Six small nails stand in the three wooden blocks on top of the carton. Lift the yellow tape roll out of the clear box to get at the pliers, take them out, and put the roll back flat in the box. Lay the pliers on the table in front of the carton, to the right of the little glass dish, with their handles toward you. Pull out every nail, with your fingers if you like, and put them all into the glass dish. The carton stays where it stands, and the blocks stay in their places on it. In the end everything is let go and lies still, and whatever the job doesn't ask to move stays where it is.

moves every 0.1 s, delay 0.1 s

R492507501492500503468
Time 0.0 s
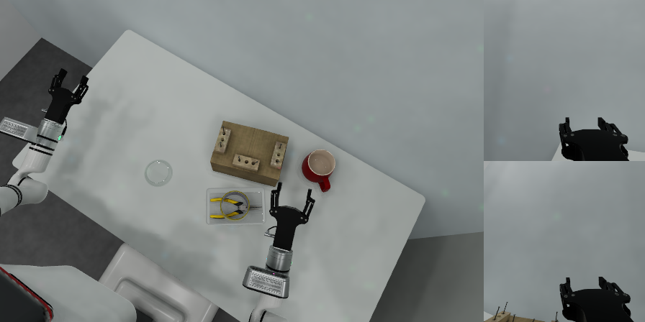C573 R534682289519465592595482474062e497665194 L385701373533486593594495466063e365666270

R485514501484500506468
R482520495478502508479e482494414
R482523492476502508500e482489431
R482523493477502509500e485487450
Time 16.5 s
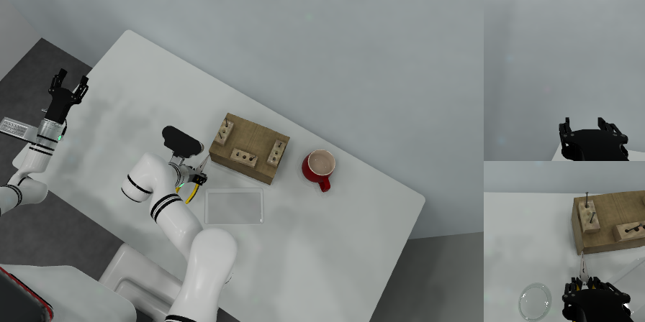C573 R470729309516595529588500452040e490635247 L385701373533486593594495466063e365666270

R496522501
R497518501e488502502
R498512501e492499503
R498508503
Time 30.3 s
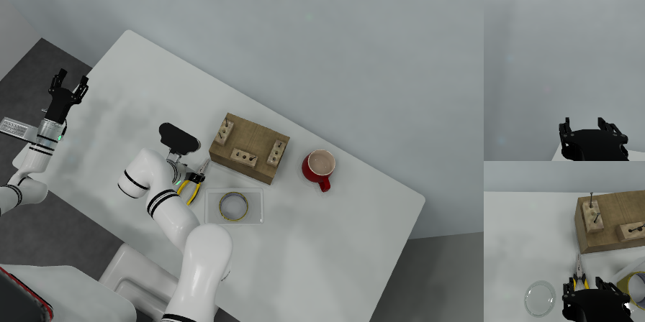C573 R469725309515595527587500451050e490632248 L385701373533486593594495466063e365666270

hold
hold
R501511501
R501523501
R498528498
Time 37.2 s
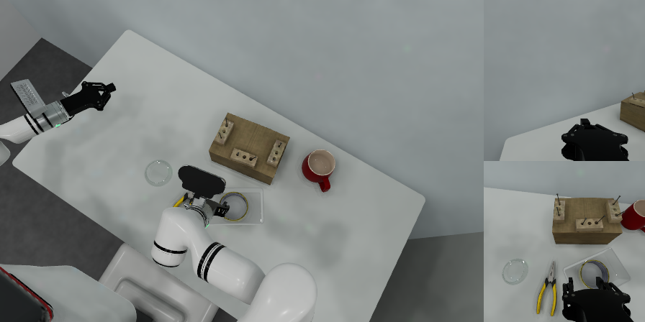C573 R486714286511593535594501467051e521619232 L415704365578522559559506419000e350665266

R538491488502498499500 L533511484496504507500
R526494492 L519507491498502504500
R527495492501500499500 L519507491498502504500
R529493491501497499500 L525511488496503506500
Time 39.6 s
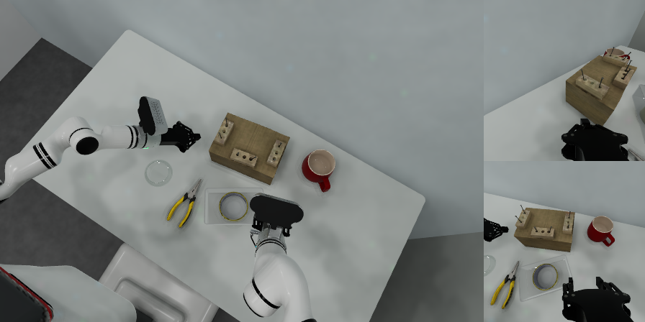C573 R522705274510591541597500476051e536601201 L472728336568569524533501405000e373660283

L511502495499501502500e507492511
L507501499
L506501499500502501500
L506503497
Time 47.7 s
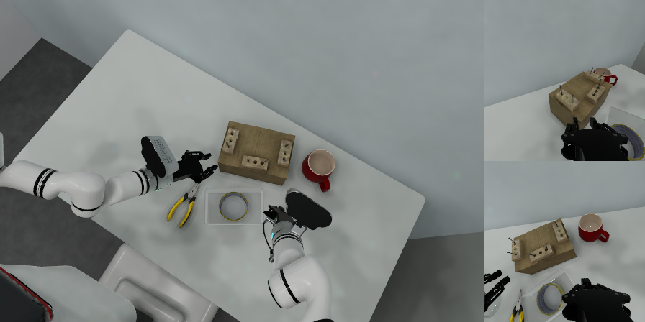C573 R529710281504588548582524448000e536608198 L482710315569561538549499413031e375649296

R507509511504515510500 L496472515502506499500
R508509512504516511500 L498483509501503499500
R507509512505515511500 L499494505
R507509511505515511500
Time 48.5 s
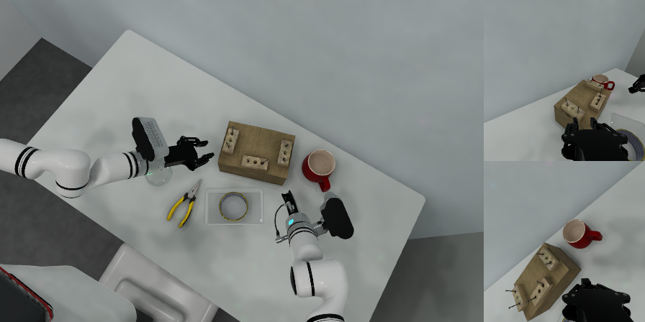C573 R537716291502581559537554424000e535620197 L481703319571560536545500411031e371642302

R507509512505516512500
R507509512505516512500
R506509512504515511500
R504509514504515511500
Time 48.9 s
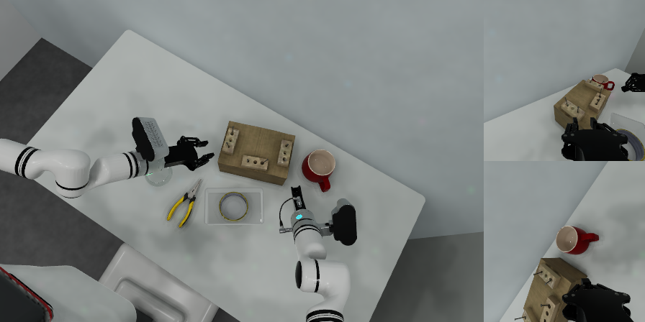C573 R540719295503578563513562423000e533625199 L481703319571560536545500411031e371642302

R503509515505516511500
R502511521503509507500
R501511525
R498508526501502503500
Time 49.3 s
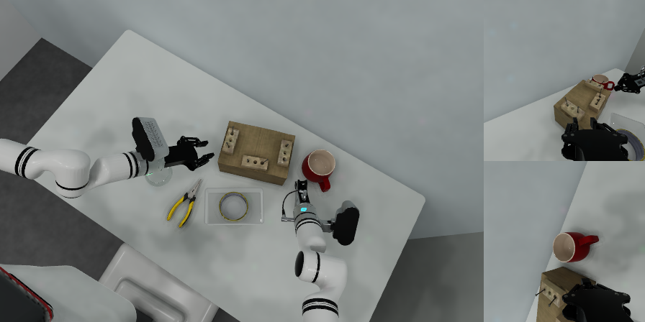C573 R544723304505575565497566425000e530632204 L481703319571560536545500411031e371642302

R496508520
R496507513
R496504512
R497504511
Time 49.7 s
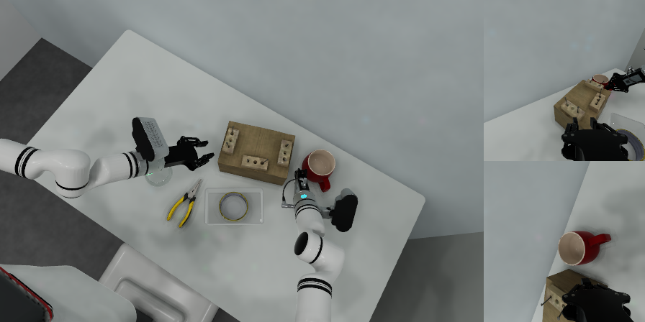C573 R544725309505575565496566425000e527636210 L481703319571560536545500411031e371642302

R496504510
R496504508
R496503508
R497503508
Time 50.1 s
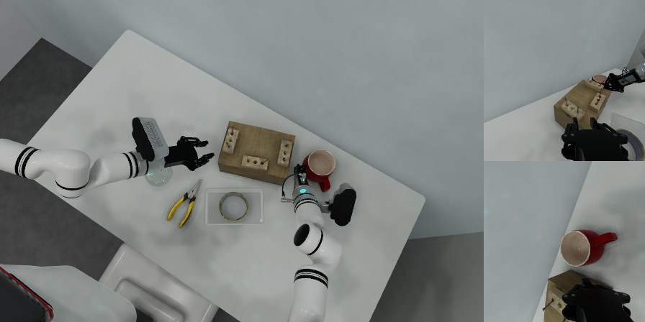C573 R543727312505575565496566425000e525638213 L481703319571560536545500411031e371642302

R497503508
R497502506
R496501503
R497501501
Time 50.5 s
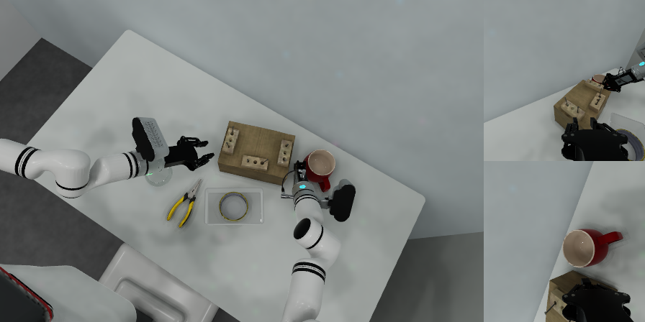C573 R543727314505575566495566425000e523639215 L481703319572560536545500411031e371642302

R498501501
R498501501
R498500501
hold
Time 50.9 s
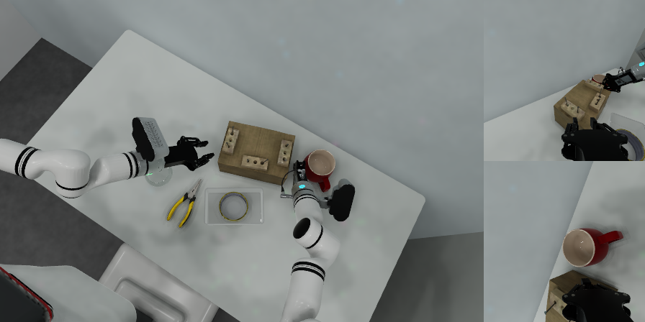C573 R543727314504575565495566425000e523639216 L481703319572560536545500411031e371642302

hold
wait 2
R497500501
R494500501
R493500502
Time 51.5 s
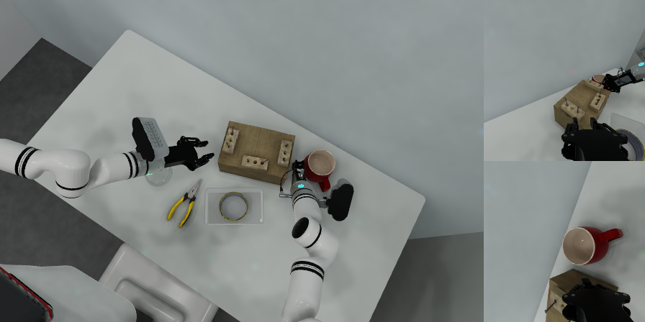C573 R541728315504576565495565425000e523639216 L481703319571560536545500411031e371642302

R496499502
R495498502
R494498503
R494499503
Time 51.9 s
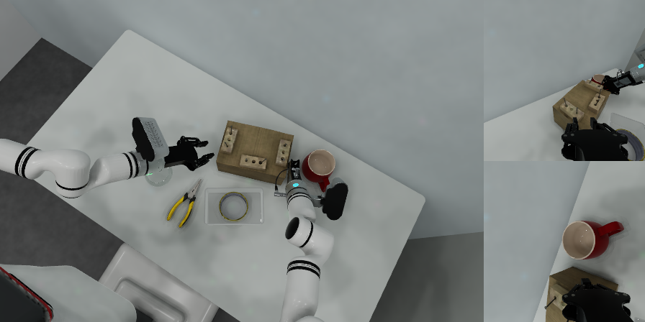C573 R538728316504576565495566425000e523638216 L481703319572560536545500411031e371642302

R494499502
R494499502
R495498503
R497499502
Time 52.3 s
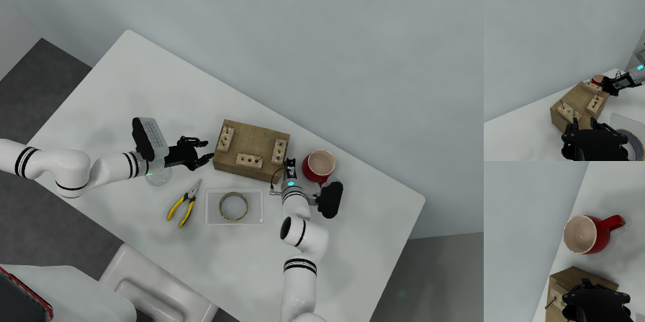C573 R536728316504576565495565425000e523637217 L481703319571560536545500411031e371642302

hold
hold
hold
R504494490500500500529 L505505507500499499500
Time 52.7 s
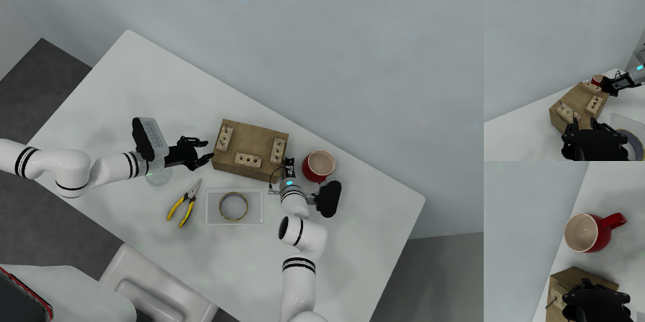C573 R535727316504575565495566425000e525636215 L481703319572560536545500411031e372643301

R508489481500500500529 L511511515501497499500
R514485473500499498522 L514513518501496499500
R515482469 L518512513501497498500
R513485473 L515510510501497499500
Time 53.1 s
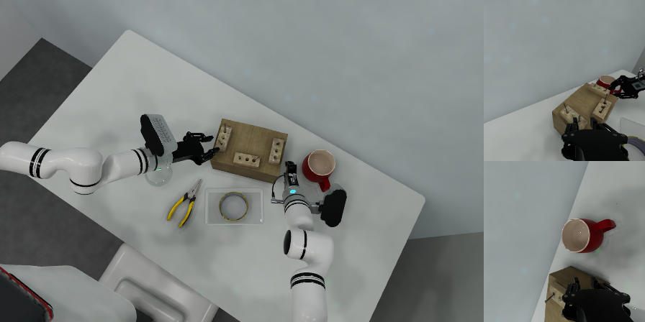C573 R538721306503575566496566425029e530630208 L486708326570558541550500413031e377646298

R510489481499495492500 L514510507500497499500
R504492487498489487500 L515509507501498499500e514511487
R501491491498487486500 L509505503e508508491
R501492490497488486500 L503503498
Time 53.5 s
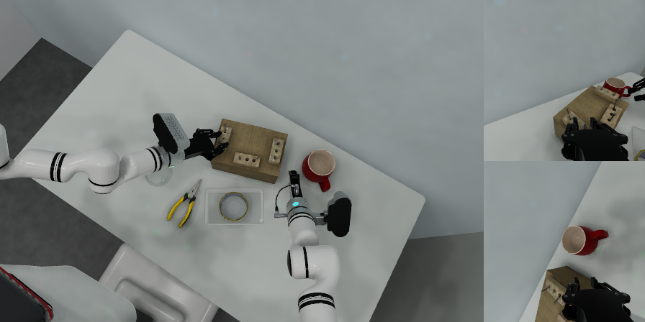C573 R538717301506576565518563424029e533625202 L490711328570557543552500415031e381648295

R500492490497488486500
R499491490497488486500
R499492490497488486500
R499492490497488486500
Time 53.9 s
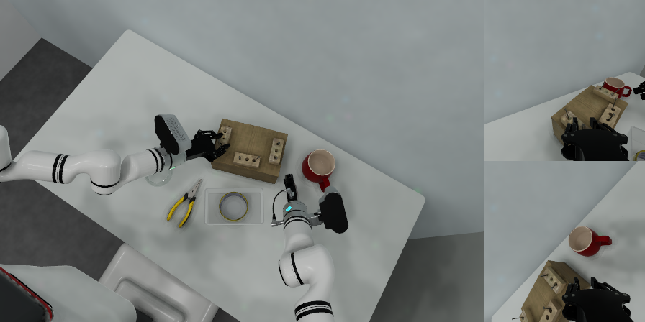C573 R537714298509577563540555427029e534623200 L490711328570557543552500415031e381649295

R499492490498488486500
R499491491498487486500
R499492490497488486500
R499491491497488486500
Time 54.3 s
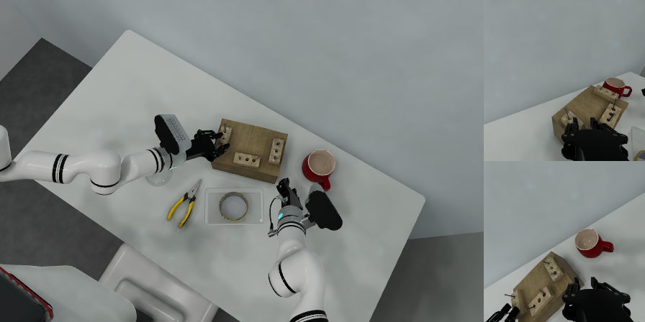C573 R535711295513577563563543435029e535621197 L490711328570557543552500415031e381649295

R497492491497487486500
R499492490497488486500
R498491491498488486500
R498491491498488486500
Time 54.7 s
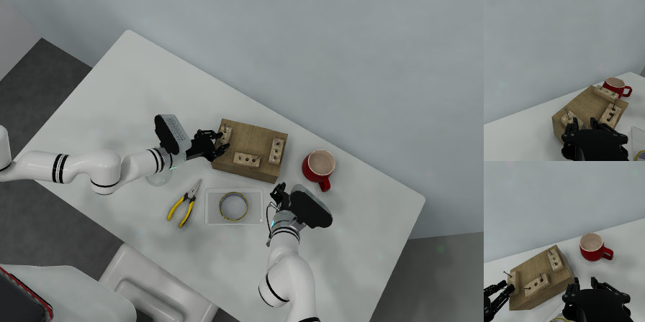C573 R533707292516576563581526447029e536618196 L490711328570557543552500415031e381649295

R499493491497489488500
R500493493498491490500
R500493495499492491500
R499495494498493491500 Le501496503
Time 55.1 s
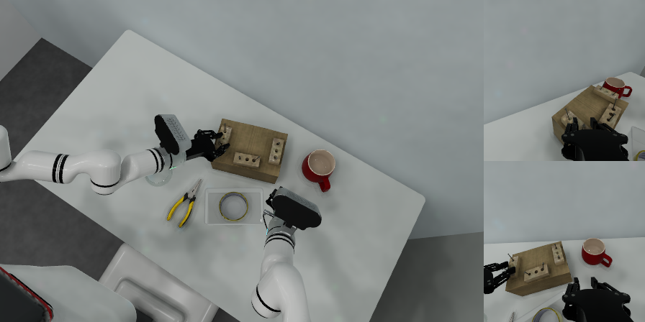C573 R531704289518575564591512460029e536615195 L490711328570557543552500415031e381649295

R500496493498494492500 Le501496504
R500494495499493492500 L500498502
R501496496499494493500
R502499497499498497500
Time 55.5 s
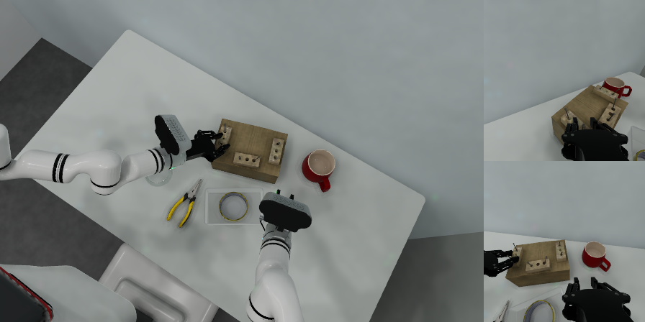C573 R531702287520574564595501468029e536614194 L490711328570557543552500415031e381648296

R502500499
R502499499
R502500499
hold
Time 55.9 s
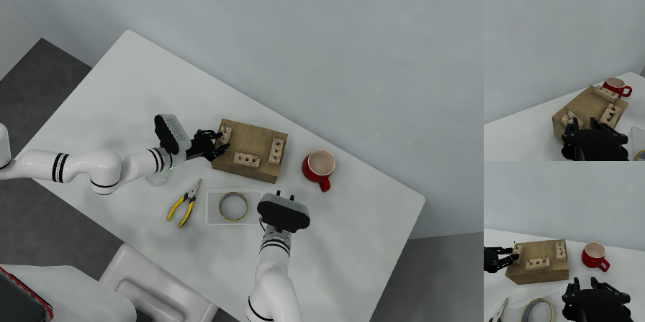C573 R531702287521574564595501468029e536614194 L490711328570557543552500415031e381648296

hold
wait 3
L500500500500500500470
L500500500500500500470
L500500500500500500482
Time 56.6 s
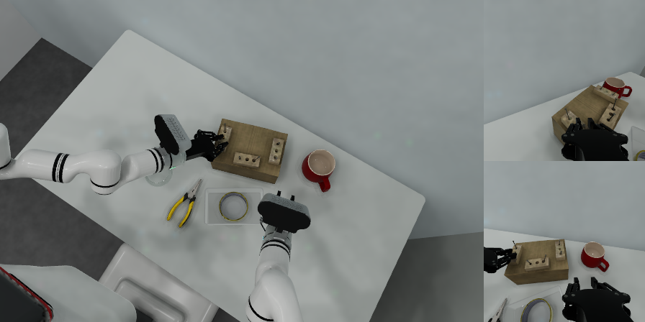C573 R531702287521574564595501468029e536614194 L490711328570557543552500415004e381648296

hold
hold
hold
L500494500
L500489500
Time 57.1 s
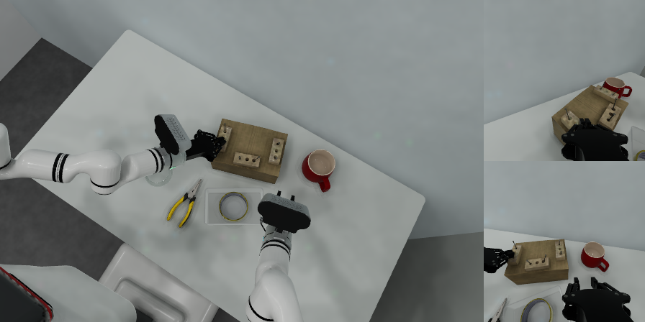C573 R531702287521574564595500468029e536614194 L490711328570557543552500415004e381647296

L501484500
L500482501
L499483501
L497486502499499500497
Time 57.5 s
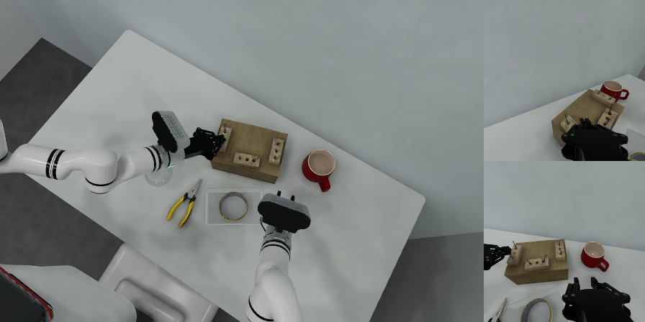C573 R531702287521574564595500468029e536614194 L490704328570557543552500415004e380644299

L483492498496498504497
L470496494494498509497e488488510
L476499497496498507497e490493506
L475500496495497506497
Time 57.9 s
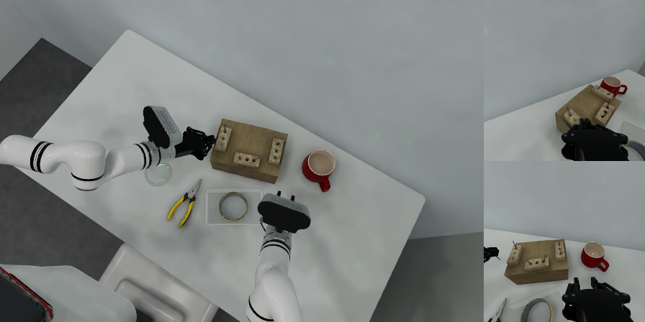C573 R531702287521574564595500468029e536614194 L482702326564565541554499416004e377640303

L468501492493498509497
L464499493493498510497
L476497498496498506497
L476501496495498507497e493495503
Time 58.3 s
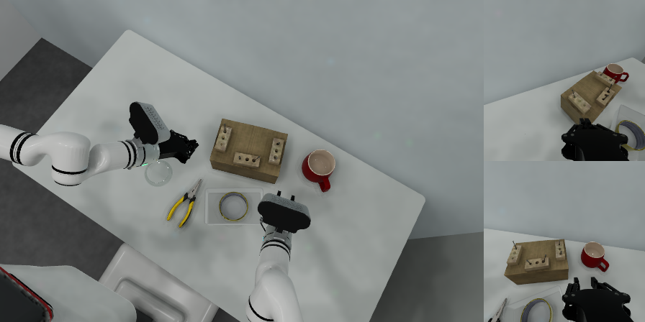C573 R531702287521574564595500468029e536614194 L469703322554577535557498418004e374634306

L470503493493498509497e492494503
L464506491492497510497
L467514493492497511497
L472521494492497512497
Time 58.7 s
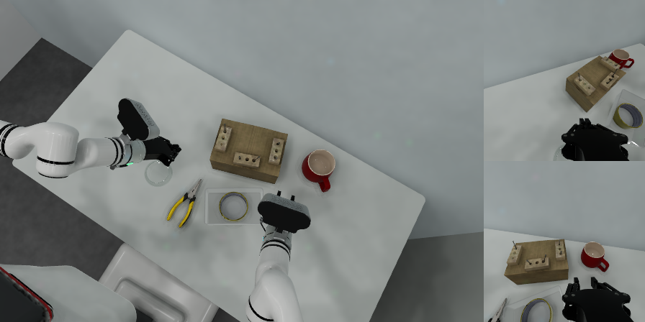C573 R531702287521574564595500468029e536614194 L457706319542586528559498419004e372632307

L478520495492497510497
L483525495493498509497
L486531495493498509497
L487534493492497510497
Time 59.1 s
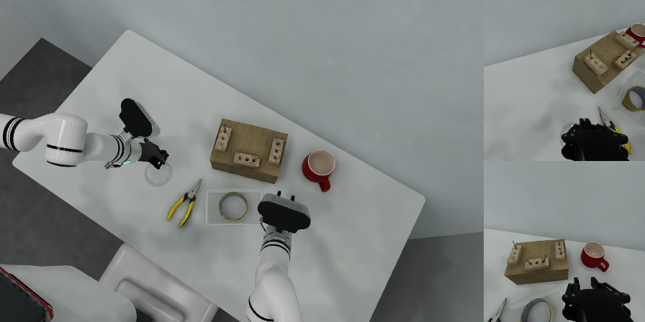C573 R531702287521574564595500468029e536614194 L448717318528594521562499422004e374632307

L493522494494498506497e510512493
L495522494494499506497e512513492
L493527494494498507497
L493527494494498507497
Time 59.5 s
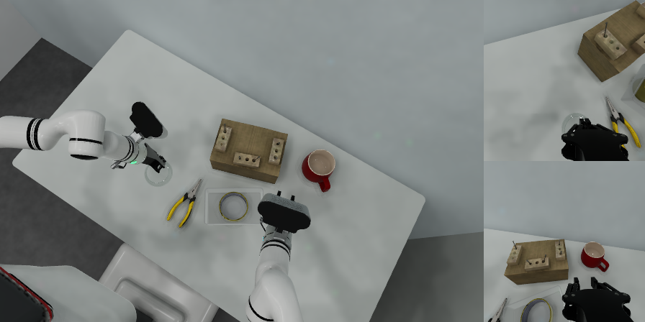C573 R531702287521574564595500468029e536614194 L444728316515598512565499424004e380636304

L497521494495499505497
L499515495496499504497
L500512495497499503497
L500511497497499503497
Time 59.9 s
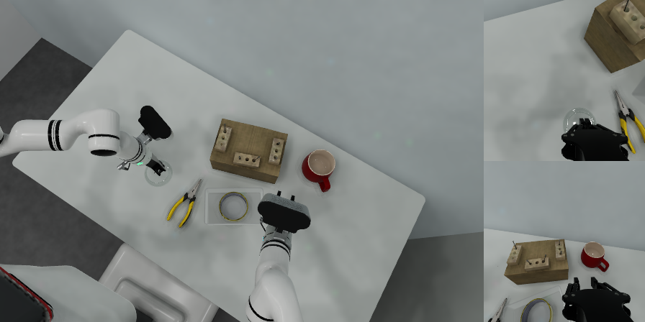C573 R531702287521574564595500468029e536614194 L442734315510599508566500425004e384638302

L500510497497500503497
L501508497
L502507496498500501497
L500508497498499502497
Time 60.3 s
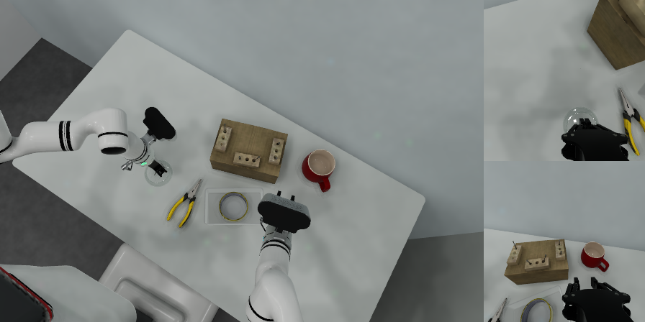C573 R531702287521574564595500468029e536614194 L441738315506600505566500425004e388639301

L501507497
L502505497498500501497
L502503498
L502501498
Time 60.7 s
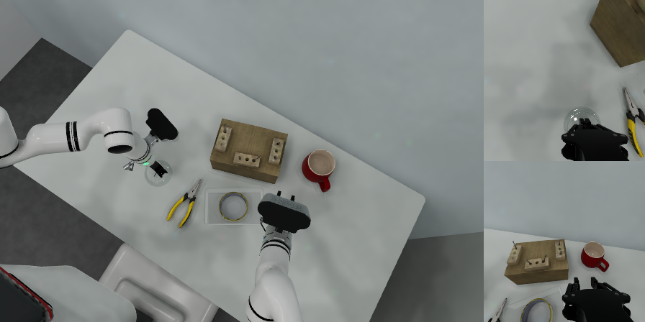C573 R531702287521574564595500468029e536614194 L441740315504600504567500426004e390639300

L502500498
L502500498
hold
hold
hold
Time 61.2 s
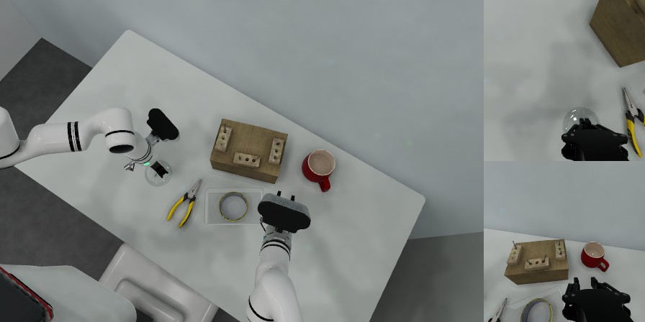C573 R531702287521574564595500468029e536614194 L442740314504600503567500426004e390639300

L500496500500500500530
L500491500500500500530
L503478503504501495523
L506469505507501491506
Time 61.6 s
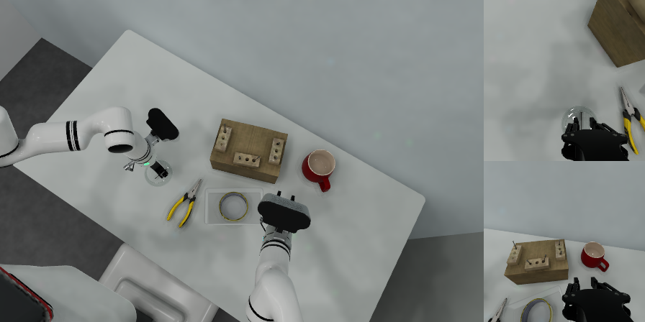C573 R531702287521574564595500468029e536614194 L443735314507600505567499426032e387638301

L506460509509502490500
L508454512511502489500
L515454514512503487500
L517459515511503487500
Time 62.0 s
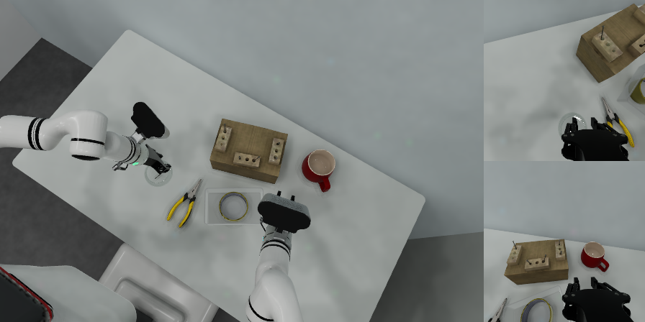C573 R531702287521574564595500468029e536614194 L450716317527594520564498423033e377634305

L523471515510502488500e489504499
L527482516509501489500e496510495
L524491510507501491500
L527495510506502491500
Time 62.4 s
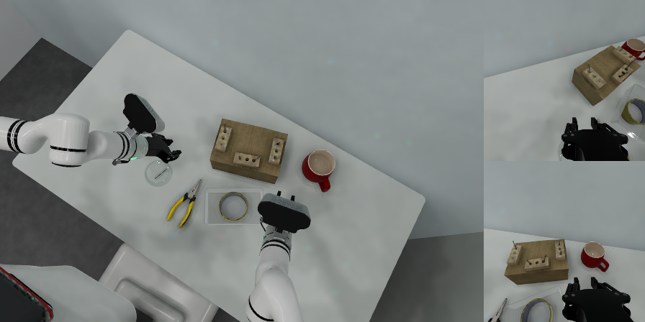C573 R531702287521574564595500468029e536614194 L461708323541586531562498422033e375636305

L530498512507502491500
L530500513507501492500
L532500512506502492500
L533500512507502491500
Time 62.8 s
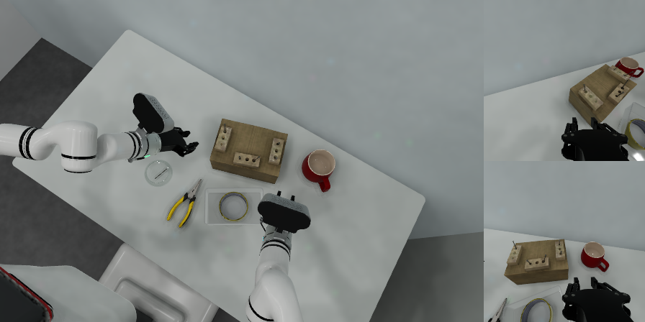C573 R531702287521574564595500468029e536614194 L473707330552576538560498420033e378640302

L532500512507502491500e509518487
L529505510506502492500e508520485
L525507509505501493500
L521507506504501494500
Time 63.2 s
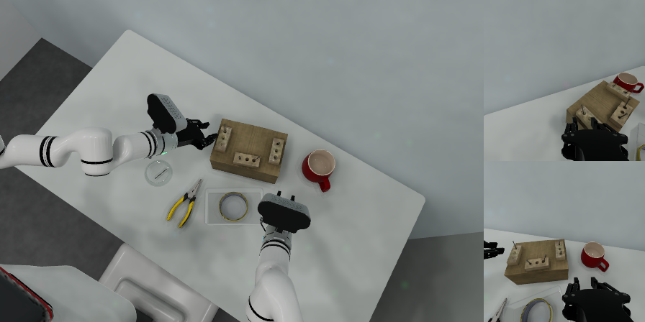C573 R531702287521574564595500468029e536614194 L484708335560567543559499419033e381645298

L517504505504501495500
L512504503503501496500
L510504502502501497500
L507505503501501498500
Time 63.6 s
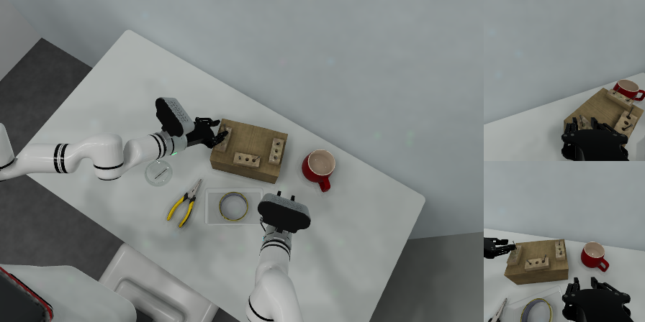C573 R531702287521574564595500468029e536614194 L490709337565561545558499418033e384648295

L507504503501501498500
L507502502502500498500
L507502501502500498500
L507504501501501498500
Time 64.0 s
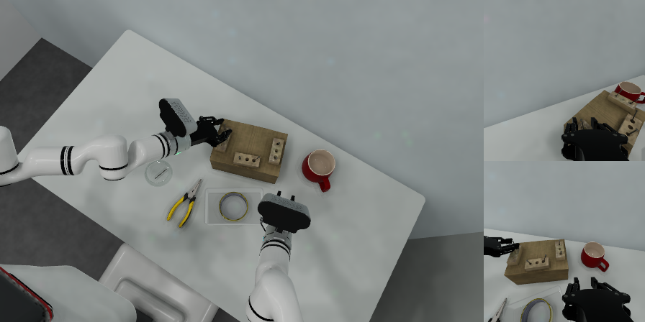C573 R531702287521574564595500468029e536614194 L492710338566558547557500418033e385650293

L505504502
L502501501
L502499499
hold
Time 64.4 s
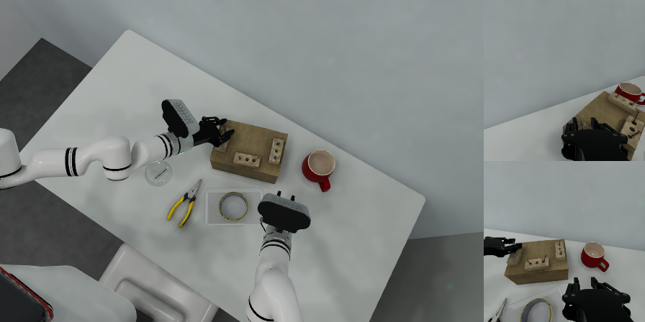C573 R531702287521574564595500468029e536614194 L493711339567558546557500418033e386650292

hold
hold
L500500500501500499468
L500500500501500499468
L499501499500500500480
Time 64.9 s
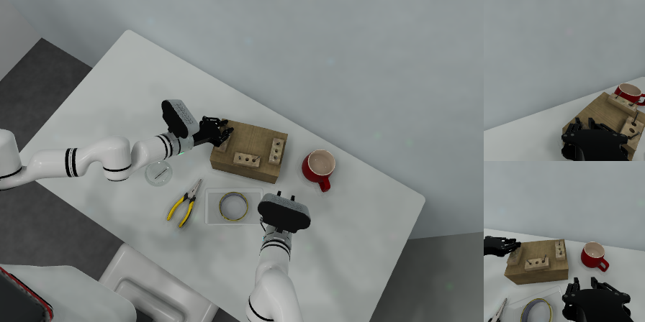C573 R531702287521574564595500468029e536614194 L493711339568557547557500418004e386650292

hold
hold
hold
L500495501
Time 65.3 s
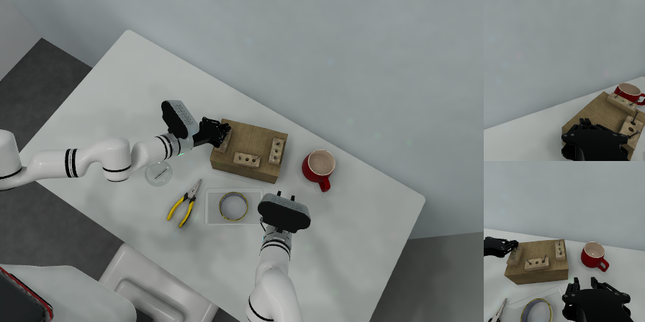C573 R531702287521574564595500468029e536614194 L493711338568557547557500418004e386650292

L500489501
L500484501
L500482501
L499484501
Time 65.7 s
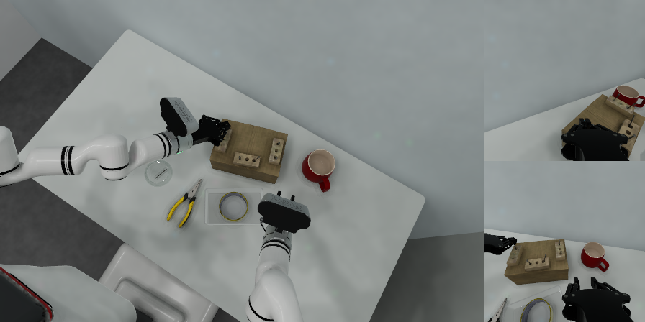C573 R531702287521574564595500468029e536614194 L493705338568557546557500418004e384648294

L497487501
L484492494497499504497
L471496488494498508497
L476499493495498506497
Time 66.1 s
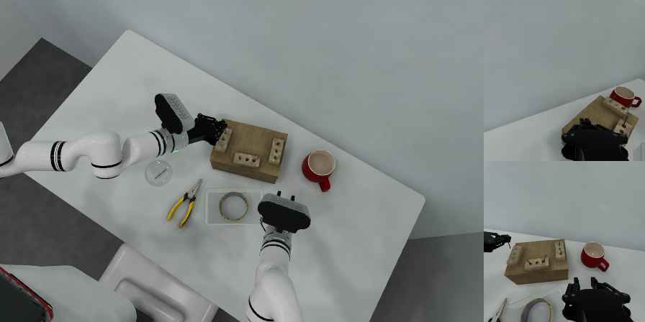C573 R531702287521574564595500468029e536614194 L487702335564563544558499418004e381645298

L476501494495499506497
L470501488494499508497
L465500487494498509497
L479499494497498505497e492500501
